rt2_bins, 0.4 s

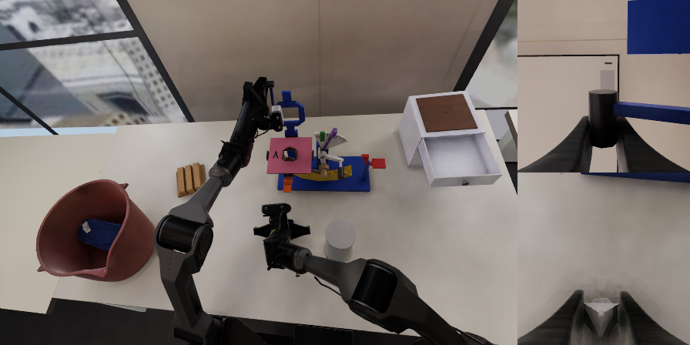R 325 124 20, 63 6 -77, 8 -100 -1, 21. L 600 165 340, 96 -23 14, 14 0 -99, 18. Camera -6 1 892, 50 22 -84, 12 -98 -18

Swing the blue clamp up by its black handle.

0 128 129 128 128 128 128 255 128 128 128 128 128 128 255
